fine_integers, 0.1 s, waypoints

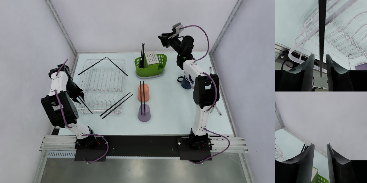R 588 -119 321, 75 63 19, 64 -77 2, 23. L 236 388 121, -2 0 -100, 70 -72 -1, 22. Camera -188 7 960, 50 3 -86, 1 -100 -2
58822,-11914,32058,-16118,-6067,-19770,2334,23595,38823,12064,-29069,-11806,348,2181

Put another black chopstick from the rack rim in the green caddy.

58821,-11916,32068,-16131,-6065,-19758,2288,23822,38787,11748,-29144,-11773,330,0
